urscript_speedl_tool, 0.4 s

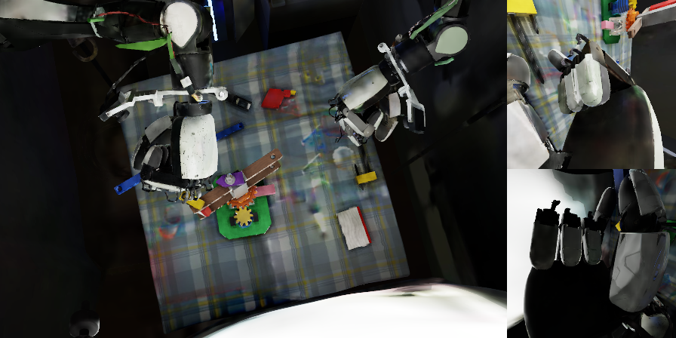R -164 824 160, -43 90 -13, -42 -7 91, 10, tips 40 91 69, 40 55 75, 22 77 8, 37 76 -6, 51 75 -20. L 224 1046 274, 7 96 -25, -97 0 -25, 25, tips 45 -95 68, 42 -42 69, 27 -70 9, 41 -69 -5, 55 -66 -17. Camera 1104, 0 98 20, 100 0 0

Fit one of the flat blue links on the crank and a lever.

speedl(in_tool([-0.064, -0.056, -0.038, 0.03, 0.05, 0.22]), a=5) # right
rq_move(255) # right
set_thumb([0.000, 0.000, 0.000]) # right
set_index([0.000, 0.000, 0.000]) # right
set_middle([0.000, 0.000, 0.000]) # right
set_ring([0.000, 0.000, 0.000]) # right
set_little([0.000, 0.000, 0.000]) # right
speedl(in_tool([0.000, 0.000, 0.000, 0.00, 0.00, 0.00]), a=5) # left
rq_move(172) # left
set_thumb([0.000, 0.000, 0.000]) # left
set_index([0.000, 0.000, 0.000]) # left
set_middle([0.000, 0.000, 0.000]) # left
set_ring([0.000, 0.000, 0.000]) # left
set_little([0.000, 0.000, 0.000]) # left
